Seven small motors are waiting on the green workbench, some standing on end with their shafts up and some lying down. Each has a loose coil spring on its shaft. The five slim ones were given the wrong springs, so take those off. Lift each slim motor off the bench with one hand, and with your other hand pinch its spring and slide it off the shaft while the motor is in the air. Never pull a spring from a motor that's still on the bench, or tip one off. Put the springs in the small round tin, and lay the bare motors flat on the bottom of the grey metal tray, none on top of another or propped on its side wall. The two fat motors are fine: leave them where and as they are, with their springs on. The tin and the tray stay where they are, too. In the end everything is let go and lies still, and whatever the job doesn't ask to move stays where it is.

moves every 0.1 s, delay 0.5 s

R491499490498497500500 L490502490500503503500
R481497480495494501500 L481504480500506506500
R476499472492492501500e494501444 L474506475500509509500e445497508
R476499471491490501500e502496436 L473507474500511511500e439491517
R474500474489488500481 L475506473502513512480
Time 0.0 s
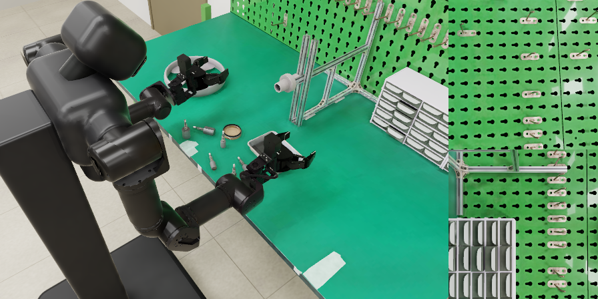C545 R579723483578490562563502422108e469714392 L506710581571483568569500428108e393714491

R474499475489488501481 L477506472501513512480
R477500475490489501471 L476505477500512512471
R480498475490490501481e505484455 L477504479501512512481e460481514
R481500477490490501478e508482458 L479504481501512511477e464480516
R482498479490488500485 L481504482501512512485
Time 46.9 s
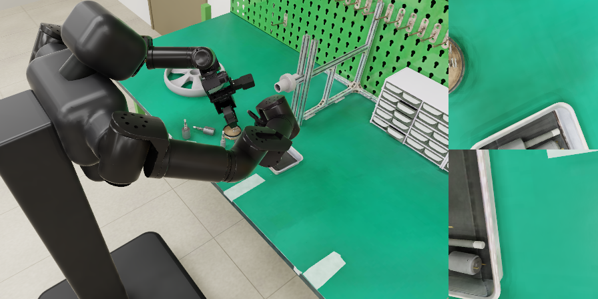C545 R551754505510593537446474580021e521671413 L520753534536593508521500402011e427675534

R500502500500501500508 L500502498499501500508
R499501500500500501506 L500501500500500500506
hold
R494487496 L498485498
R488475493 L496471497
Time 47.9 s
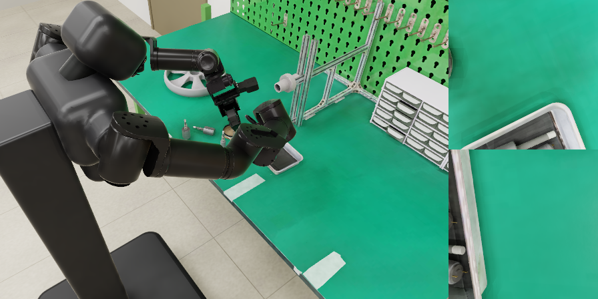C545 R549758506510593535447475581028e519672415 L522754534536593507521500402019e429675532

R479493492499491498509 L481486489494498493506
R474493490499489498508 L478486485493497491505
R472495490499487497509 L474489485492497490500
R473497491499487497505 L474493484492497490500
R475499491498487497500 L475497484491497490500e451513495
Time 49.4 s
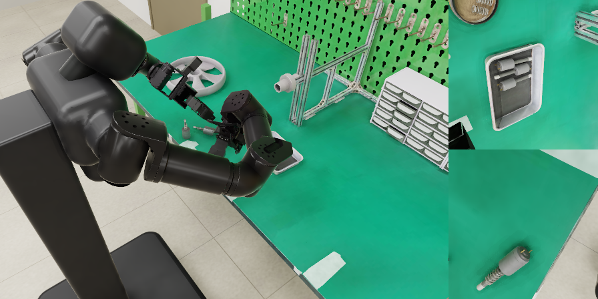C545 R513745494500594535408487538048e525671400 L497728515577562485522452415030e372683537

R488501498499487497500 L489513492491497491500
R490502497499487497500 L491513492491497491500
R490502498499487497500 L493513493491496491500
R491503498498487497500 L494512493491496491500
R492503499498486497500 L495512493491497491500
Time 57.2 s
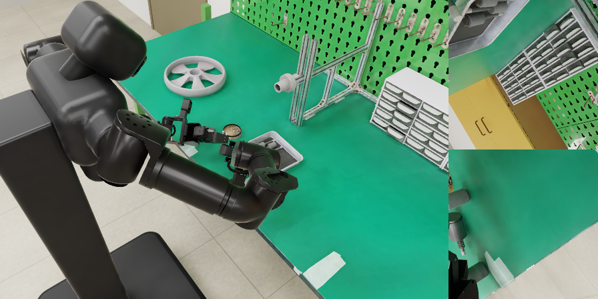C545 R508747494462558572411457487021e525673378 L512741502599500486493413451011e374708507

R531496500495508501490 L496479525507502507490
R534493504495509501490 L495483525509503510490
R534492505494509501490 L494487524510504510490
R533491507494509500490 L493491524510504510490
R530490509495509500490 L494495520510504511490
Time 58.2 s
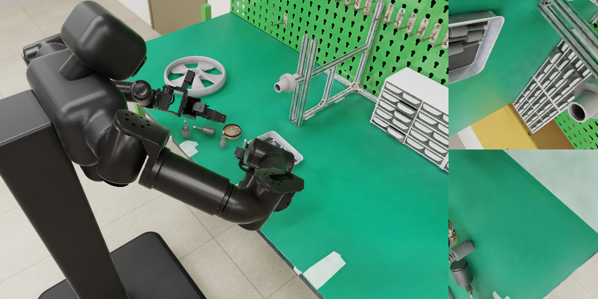C545 R525748489472566570412453510021e526670376 L509733521595523481507422438011e371696526

R519495507495509501490 L498503508509504511490
R518495508495509501490 L498503508509504511490
R516497507495508501490 L498504509510503511490e515495507
R515497507495508501490 L498505508510503511490e517497505
R514498507495509502490 L500505506509504510490
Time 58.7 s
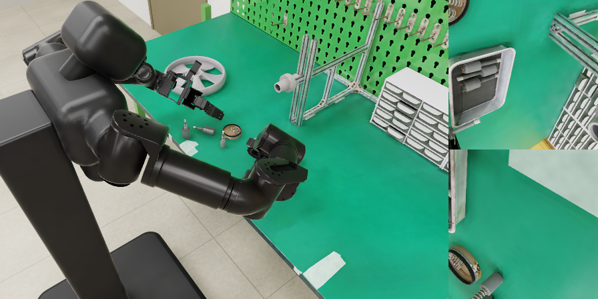C545 R536745492481572567417452528021e528668382 L506735527587546482517437424011e374689534

R513499507495509502490 L500505507509504510490
R512500506494508501490 L500506507509504511490
R511500506494508501490 L500506506509504511490
R510500506495509502490 L501505505509503511490
R509502505495509502490 L501506504509504511490
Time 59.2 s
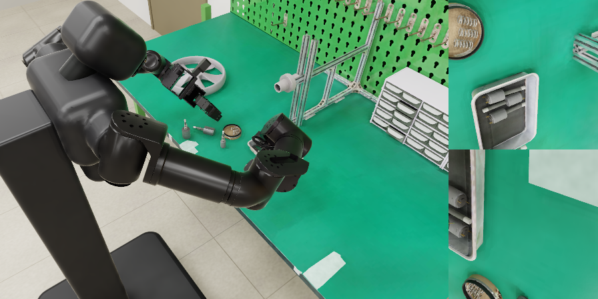C545 R544744494490578562424453546021e528667388 L504739530574566486524455414011e382686538

R508503504495508501490 L501505503509504511490
R506504504495508501490 L501505504509503510490
R504502503497505501490 L502501501505502506490
R503503502497505501490 L501502501506503507490
R504504501495508502490 L499505503508503510490
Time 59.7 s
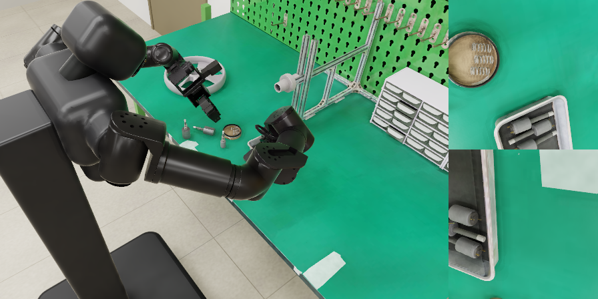C545 R550745497497584555435457562021e528667394 L502744533557582494525476406011e393683540

R503505502496507502490 L502504500506503508490
R503505503498504501490 L502504501504502505490
R502504501 L500502502502501502490
hold
hold
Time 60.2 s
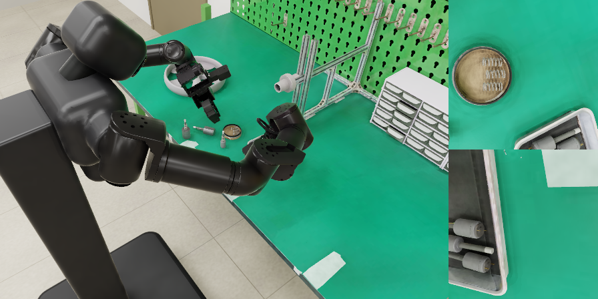C545 R553746497502588548445461573021e527668398 L502747535543590504523493403011e404682540

hold
hold
R499509503 L514505503
R499517505 L528510506
R498519503 L530509505
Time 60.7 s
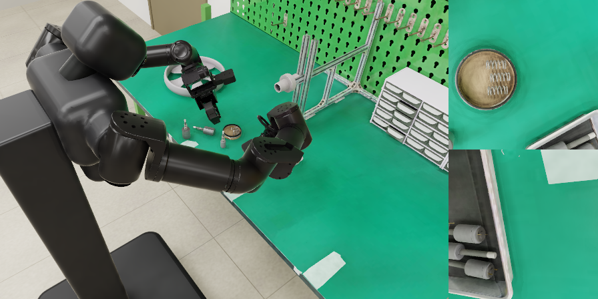C545 R554748498503589546449462577021e526669401 L502748535537593507521499402011e410681538

R498521503499501500490 L523510504
R500524505 L518514504
R498521504 L510515501
R498514502 L504512500
R499506500 L501508500
R500503499 L500505499
R500502499499500500514 L500503499500500501514
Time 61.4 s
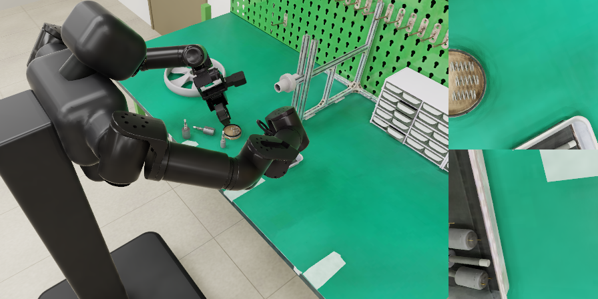C545 R555755500504589546450462578021e524671405 L513753538537592507520499402011e419679536

R500502499499500500508 L500502499500500501508
R499500500500499500506 L500501499500500500506
hold
R495488496 L499487498
R489475493 L497473497
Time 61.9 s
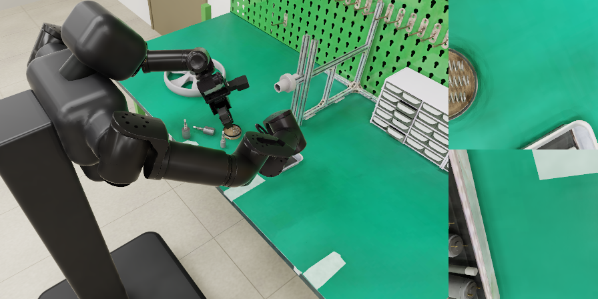C545 R554760501504589545450462578021e522672409 L515757538537593507520500402012e422679534

R481475494502505505500 L498465496499503495500
R475482494502509510500 L497466495497507491500
R476492495502510514505 L495476495496509489500
R480496497502512515505 L495484496496510488500
R483499497502513515507 L495490496496510488500
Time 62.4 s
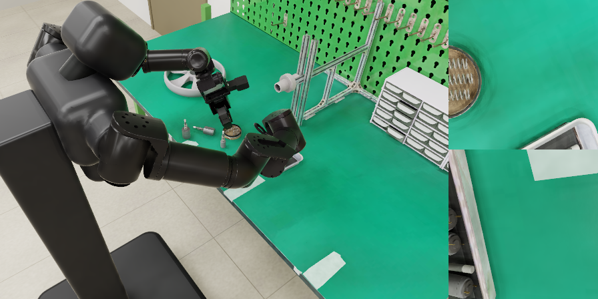C545 R552757500504590544450463578028e522672406 L514755537536593507520500402019e421679535

R481500498502512516505 L494492496496510489500
R481502498502512516507 L494493495496510489506
R482502499502513515505 L494494496496510489506
R481503498502513515507 L494495495496510489505
R480504499502512516505 L494495495496510489500
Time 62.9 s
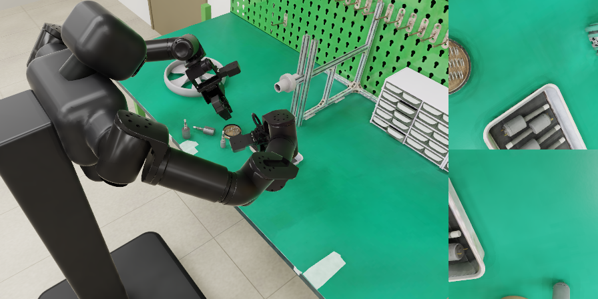C545 R542750499494588548473453584032e523676395 L513741535552585495506491401019e409677541

R481505499501512516507 L494495494496510489500
R482504499501513516505 L493495494495510489500
R481504500502513515500 L493495494495510489500
R481505500502512515500 L494496495496510489500
R482505501502512516500 L495497495496509489505
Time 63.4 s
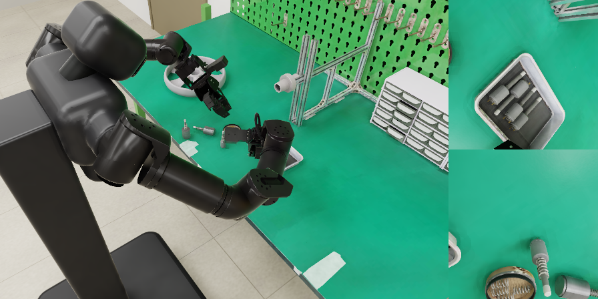C545 R533749499481582554506446584041e520682389 L512736533567571478484484402025e395675545

R485505501502513516500 L495497495495509489505
R485505502502513516500 L494497495495510489500
R485504502502512516500 L495497495495509489500
R486504503502513515500 L497497494495509489500
R488504503502513515500 L498497493495509489500
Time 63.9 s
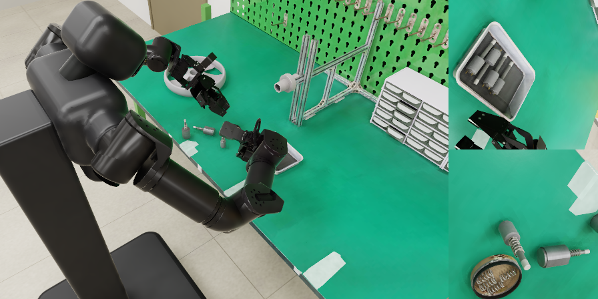C545 R524751499472574562539450577047e515689384 L510731529575552459462483409026e387675545

R487503503502512516500 L499497493495509488500
R490503503502513516500 L499497493496509488500
R490503503502513516500 L500499493496509489500
R491504503502512515500 L501498494495509489500
R494503502501507509500 L502500497497505493500
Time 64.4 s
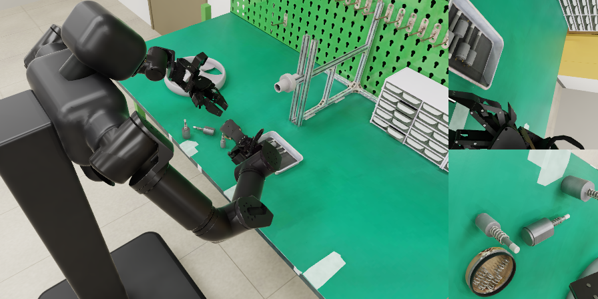C545 R518752501469563571568463563047e509695380 L508728525574532441442485420029e386680542

R495502502501508510500 L502500498497505493500
R495500504502511513500 L501498495496508490500
R494503503501511513500 L504499495496506491500
R494503503501510512500 L505499496497504494500
R496501502501506507500 L504498499499502497500
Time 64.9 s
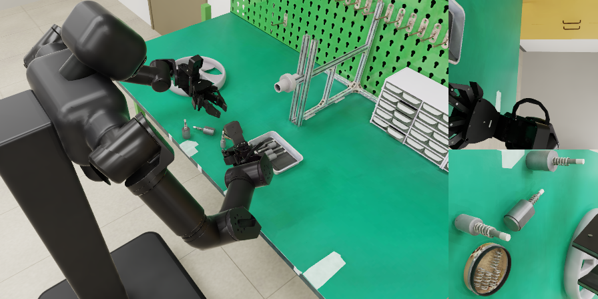C545 R513753502469552580587482545047e502700378 L508726521567513427427493432029e394687537

R498501500501502503500 L503498500
hold
hold
hold
hold
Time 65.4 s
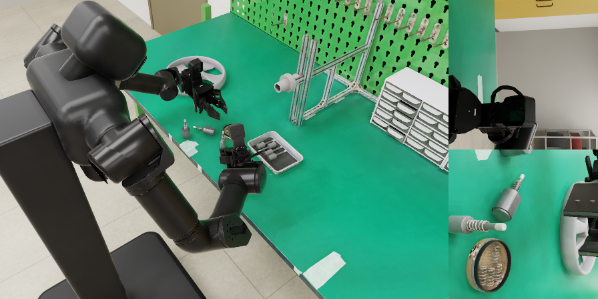C545 R511754504473545585595499530047e497704377 L508726519559501420420499441029e403692531

R497505511
R495510522
R492512529
R492511530
R493510526
R494508522
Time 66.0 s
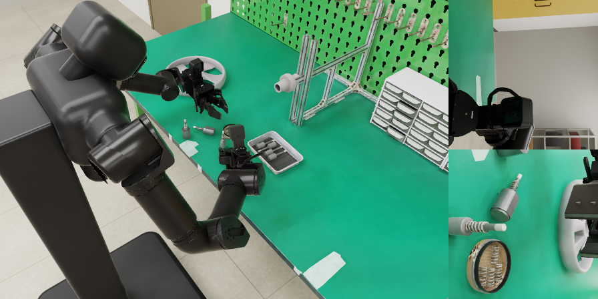C545 R511755504474544586596500529047e496704378 L508726519559500420420500441029e404692531

R497505514500500499486
R498503509500500499486
R499501505500500499460
R500500503500500499465
R500499502500500500477
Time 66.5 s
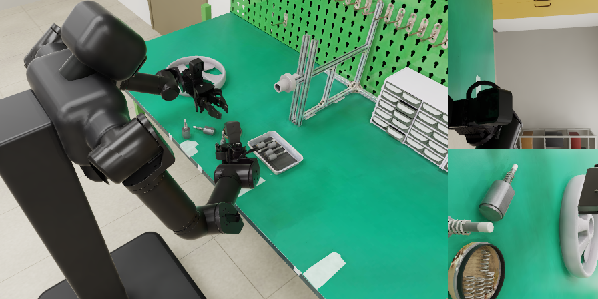C545 R507761516474544586596501529047e494706390 L508725519559500420420500441029e404692531

R500500501500500500481e507496501
R502487500500498500481e512494495
R505474497499496498481
R510463494501491499490
R513460490501485500490
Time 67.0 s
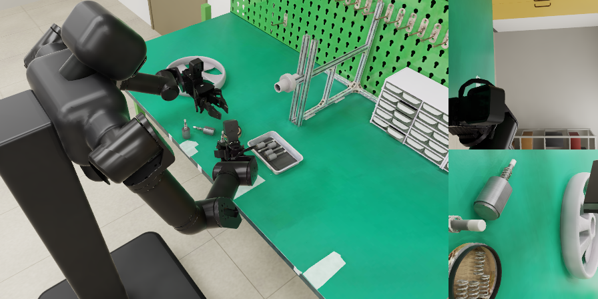C545 R506762519474544586596500529021e493706393 L508725519559500420420500441029e404692531

R520463488501484499490
R520463490501484498490
R517467492501487499490
R513468496501490499490
R507481499500496499490
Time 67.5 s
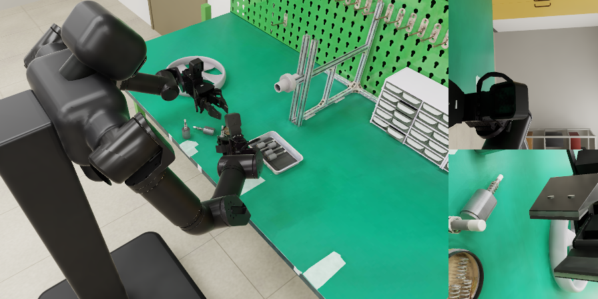C545 R506753517464544582592502539021e499703392 L508725519559500420420500441029e404692531

R504492501
hold
hold
hold
L506501491499500500500
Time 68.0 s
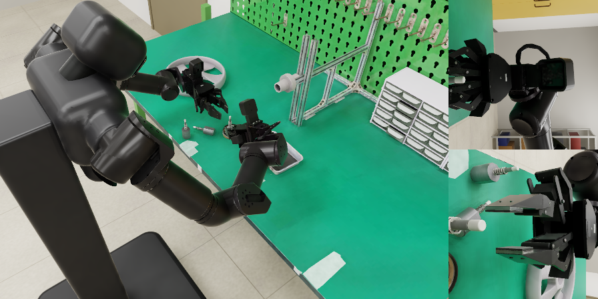C545 R513737512446544572580500560021e509695393 L508725519559500420420500441029e404692531

L512502482
L514502476499500499500
L514501477
L510501484499501500493
L507500489499501500493
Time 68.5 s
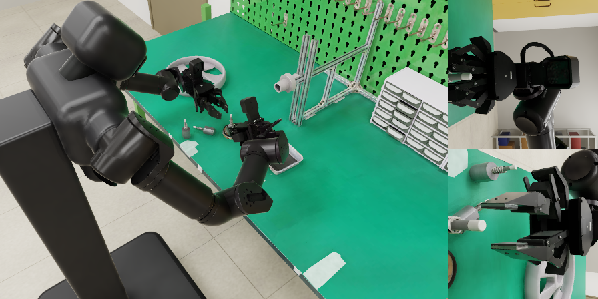C545 R513736512447545572580500560021e510694393 L509725519560500420420500440029e405692531

L503500495499500500472
L501501497500500500476
L500501498500500500486
L501501498500500500490
R500502500 L500497499500500500490
